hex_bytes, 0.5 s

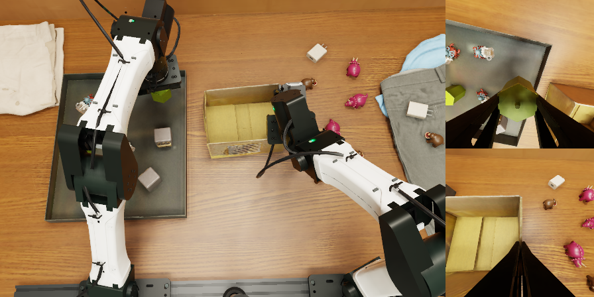R 137 809 372, -4 75 66, 100 -1 7, 4. L -155 783 439, -6 99 13, 97 3 22, 47. Camera 898, -1 94 34, 100 1 0

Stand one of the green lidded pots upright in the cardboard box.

8018048017FB802805FFF68EB0F6947A68278C3A68
